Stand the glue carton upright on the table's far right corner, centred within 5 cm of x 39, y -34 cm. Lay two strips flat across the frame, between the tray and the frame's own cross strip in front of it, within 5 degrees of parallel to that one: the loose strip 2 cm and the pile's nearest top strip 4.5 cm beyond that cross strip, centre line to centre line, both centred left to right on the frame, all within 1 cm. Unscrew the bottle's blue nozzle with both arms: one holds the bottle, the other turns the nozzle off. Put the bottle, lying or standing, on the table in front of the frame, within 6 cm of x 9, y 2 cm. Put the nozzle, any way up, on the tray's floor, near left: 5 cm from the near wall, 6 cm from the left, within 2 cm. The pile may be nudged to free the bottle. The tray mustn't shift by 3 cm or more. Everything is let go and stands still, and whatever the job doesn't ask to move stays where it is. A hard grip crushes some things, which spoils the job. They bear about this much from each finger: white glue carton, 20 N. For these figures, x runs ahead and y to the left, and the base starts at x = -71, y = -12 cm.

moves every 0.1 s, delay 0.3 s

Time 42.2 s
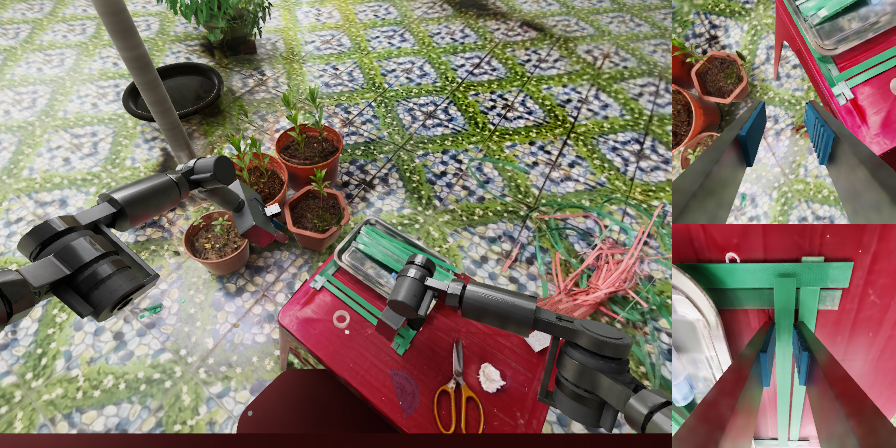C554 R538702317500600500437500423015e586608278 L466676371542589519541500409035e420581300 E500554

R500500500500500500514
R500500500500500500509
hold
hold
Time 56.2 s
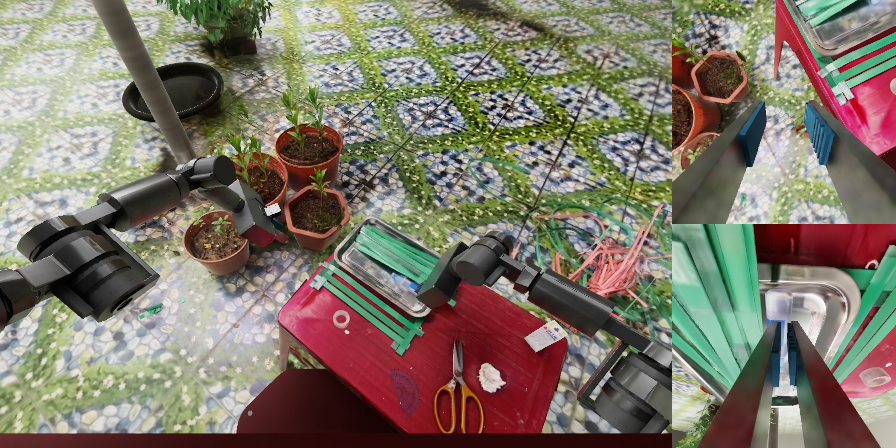C554 R556696338479596516440500420006e606610272 L466676371542589519541500409035e420581300 E500554

R501503499
R501503500
R501504500
R500504500
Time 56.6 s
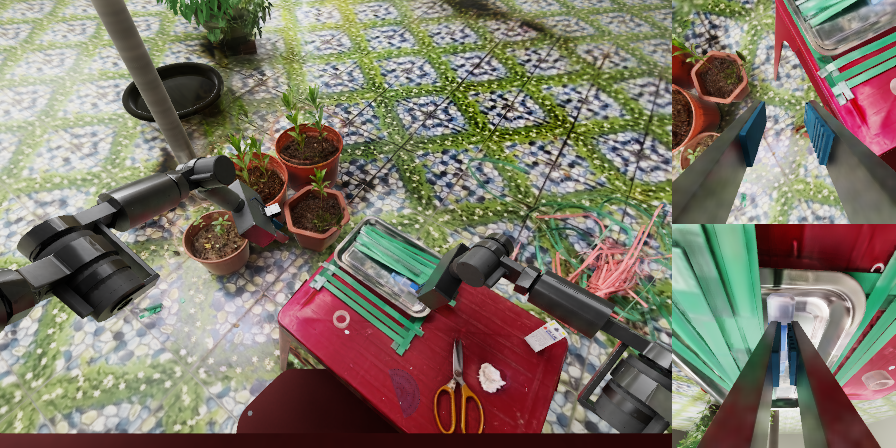C554 R557697338479596516440500420006e606610272 L466676371542589519541500409035e420581300 E500554

R500504500
R500504499
R499504499
R500500500
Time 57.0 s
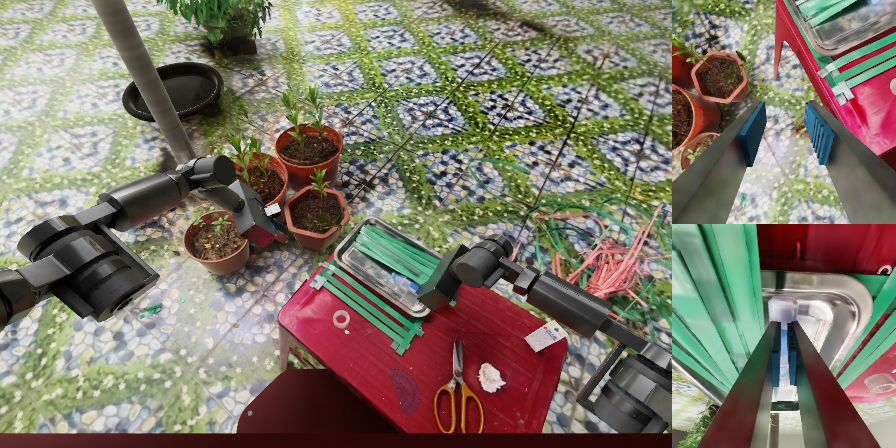C554 R557698338479596516440500420006e606611272 L466676371542589519541500409035e420581300 E500554

R500500500
R500501499
R501499499
hold
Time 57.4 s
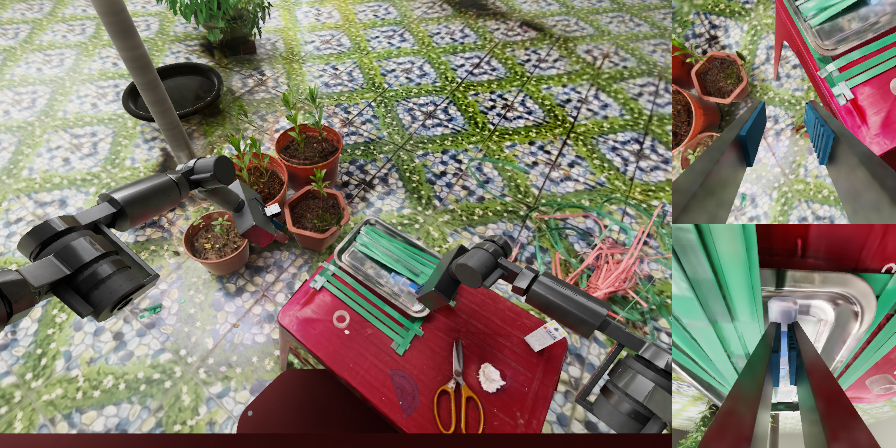C554 R557699338479596516440500420006e605611272 L466676371542589519541500409035e420581300 E500554

R498501496
R495501493
R496501494
R497501495
R496501494
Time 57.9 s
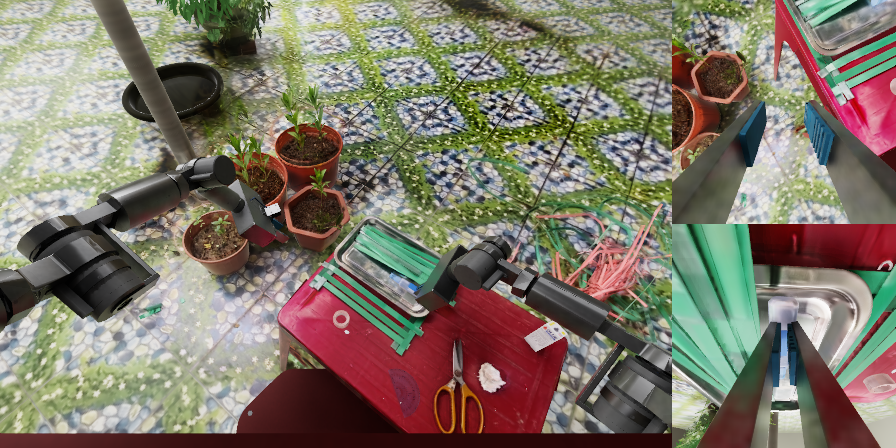C554 R555698337478596516440500420006e605611271 L466676371542589519541500409035e420581300 E500554

R497501494
R498501495
R499494498
R500488499
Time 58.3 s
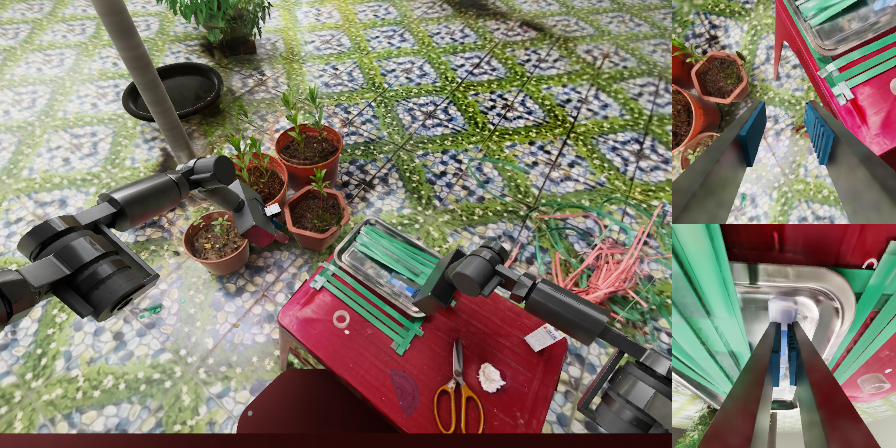C554 R554698335478596516441500420006e606612270 L466676371542589519541500409035e420581300 E500554

R502493501500500500529
R503500502500500500529
R502502502500500500507
R502502503
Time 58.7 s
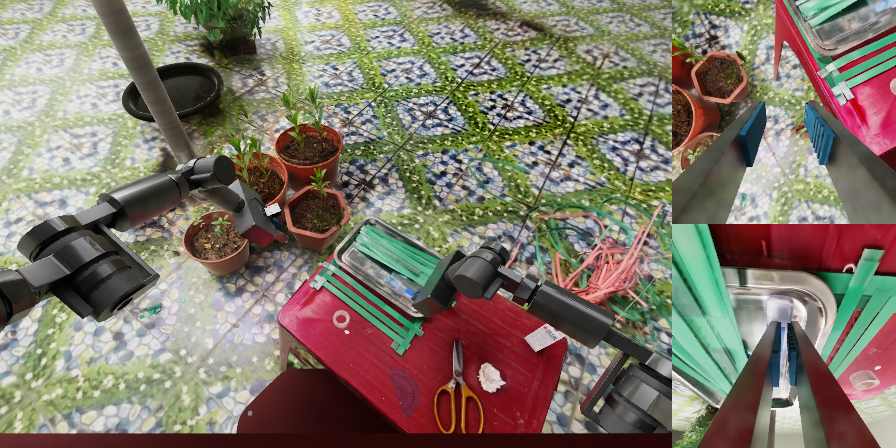C554 R554696334478596516441500420027e606612270 L466676371542589519541500409035e420581300 E500554

R502502503
R501502502
hold
hold
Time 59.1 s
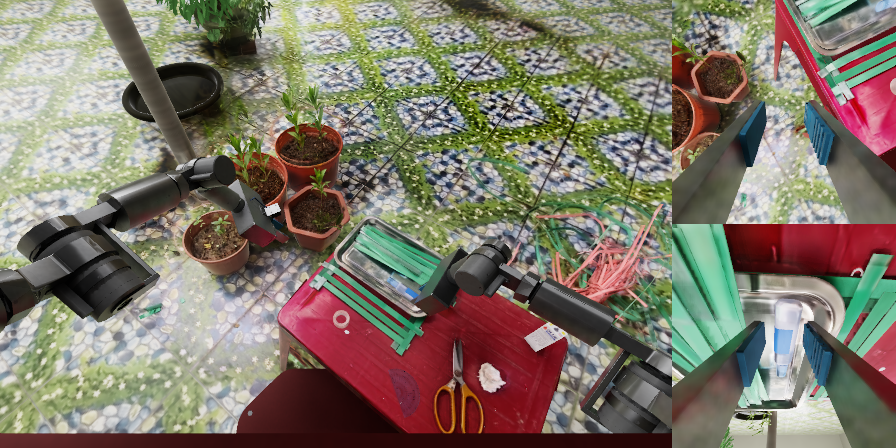C554 R555697335479597515440500420034e607612270 L466676371542589519541500409035e420581300 E500554

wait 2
R499500500500501500500
R497501500
R497502501500502500500
R496501501
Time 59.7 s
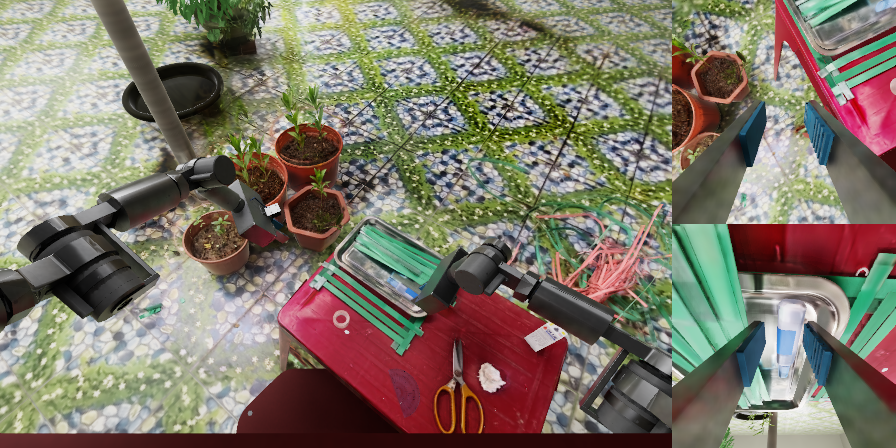C554 R555697335479596516440500420034e606612271 L466676371542589519541500409035e420581300 E500554

R496501500500502500500
R497502501500503499500
R496502501
R496501501500502500500
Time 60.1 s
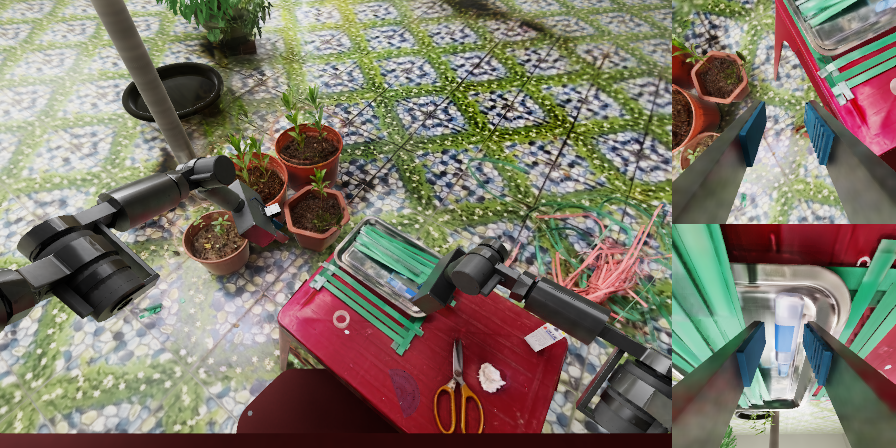C554 R554697336479596516438500422034e605612271 L466676371542589519541500409035e420581300 E500554

R497501501
R497502500
R498503500
R498504500
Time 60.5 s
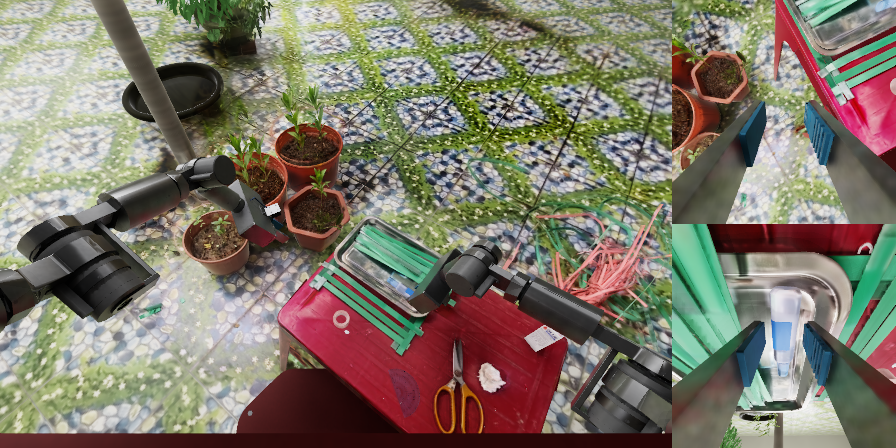C554 R552698336480597517436500423034e603612271 L466676371542589519541500409035e420581300 E500554

R498504500
R499504500
R500504500
R499503500
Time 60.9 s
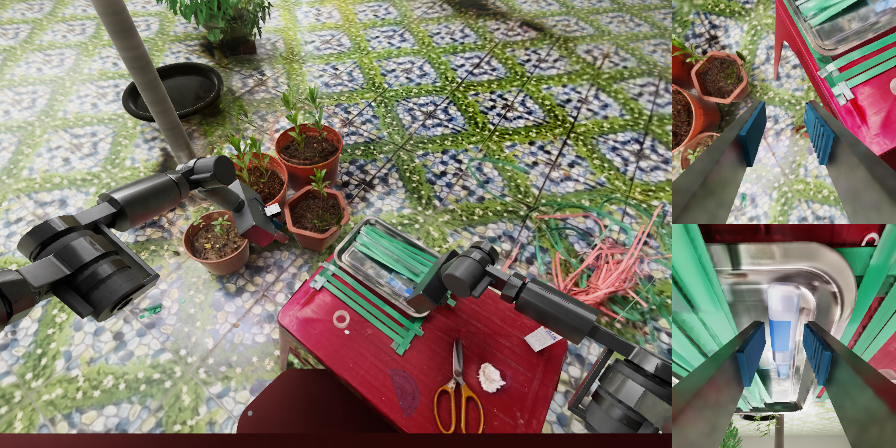C554 R552699336480597517435500424034e602612271 L466676371542589519541500409035e420581300 E500554

hold
hold
hold
hold
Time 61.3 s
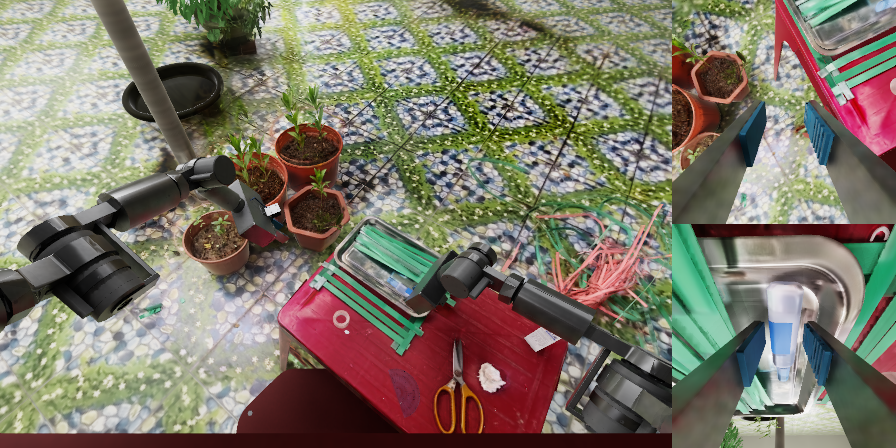C554 R551700336480597517435500424034e601612271 L466676371542589519541500409035e420581300 E500554

R500501500
R500502500
R500502500500501500494
R500501500500501500494
R500500500500500500488
R500500500500500500488
R500501500500500500488
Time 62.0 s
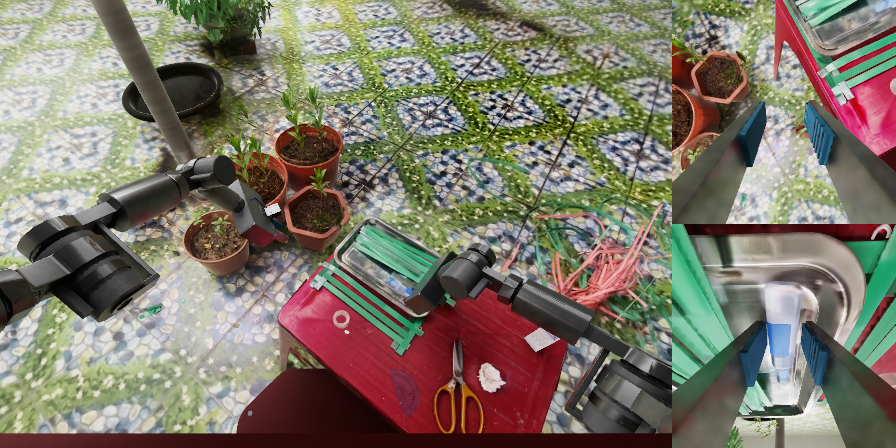C554 R551701336480597517435500424030e601612271 L466676371542589519541500409035e420581300 E500554

R500501500500500500494
R500500500500500500494
R501486500500500500494
R500473500500500500504
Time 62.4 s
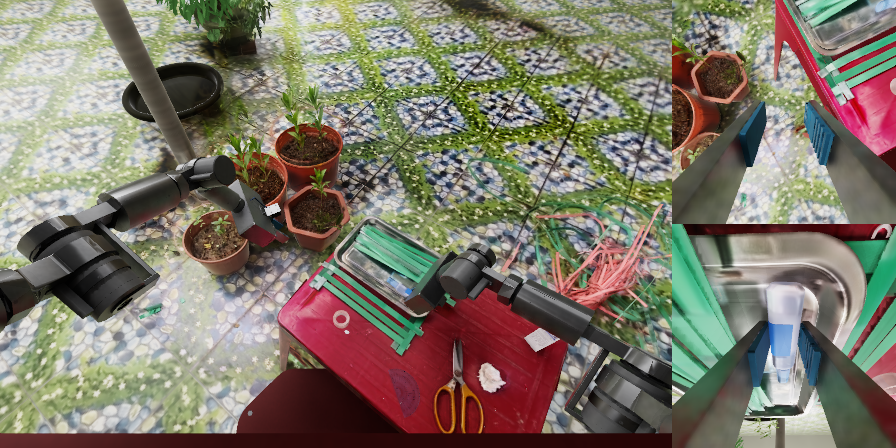C554 R551701336480597517435500424025e602612271 L466676371542589519541500409035e420581300 E500554

R500469501
R501469501
R501483501
R501497500
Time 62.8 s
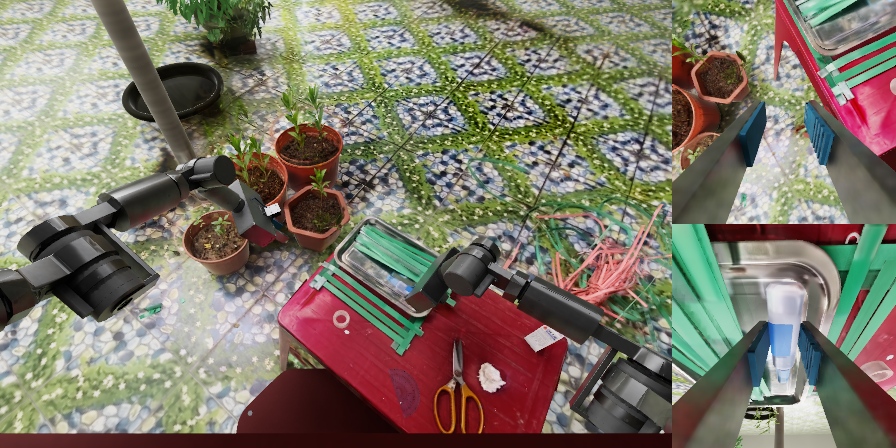C554 R551692336480597517435500424025e604611272 L466676371542589519541500409035e420581300 E500554

hold
hold
hold
hold
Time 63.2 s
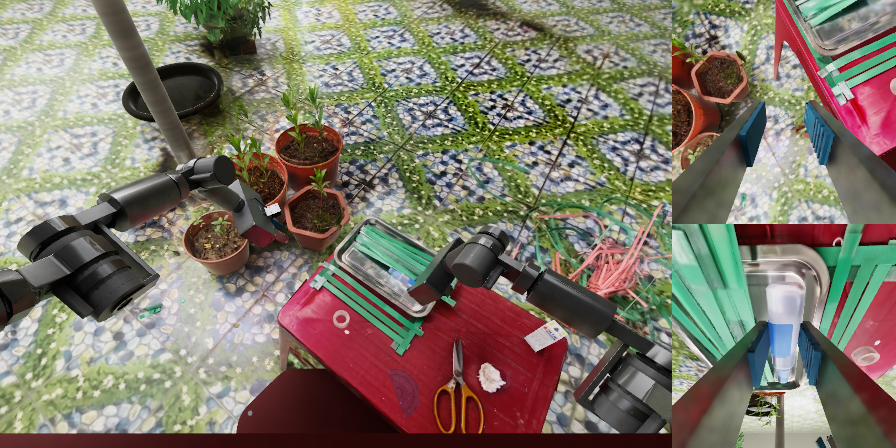C554 R551687336480596517435500424025e605610272 L466676371542589519541500409035e420581300 E500554

R496500499500498501500e500500500
R485500496500494504500e499501499
R472499491501488508500e499502498
R461496487502484511500e499503497
R454492484503482513500e497503497
R450489482504481514500e497503497
R450486481505481515500e497503497
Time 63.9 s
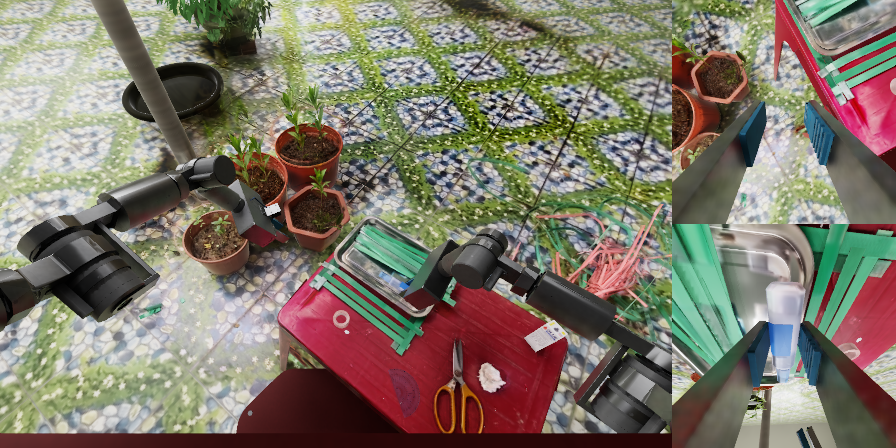C554 R541687333468594514449495414025e605611272 L466676371542589519541500409035e420581300 E500554

R453483483506483515500e497504496
R458482485507486514500e497503496
R465484487506488512500e498503497
R474487491505491509500e498502498
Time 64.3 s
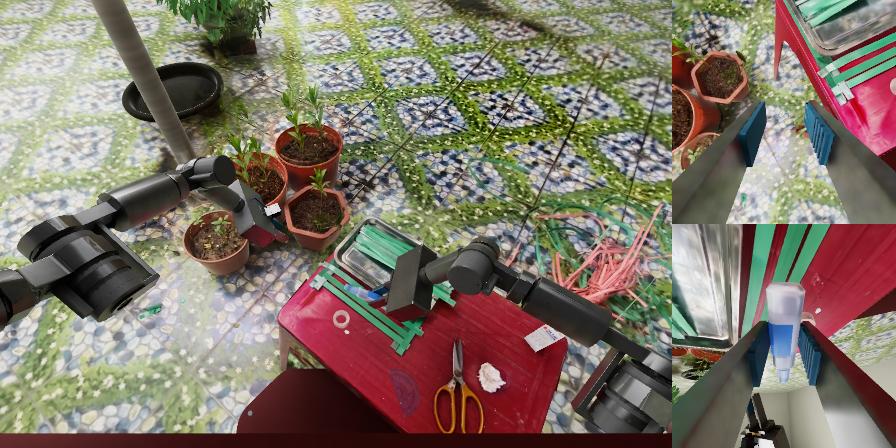C554 R519681325445583508477495403025e604612271 L466676371542589519541500409035e420581300 E500554

R485492495503496506500e500501498
R495497498e501501499
hold
hold
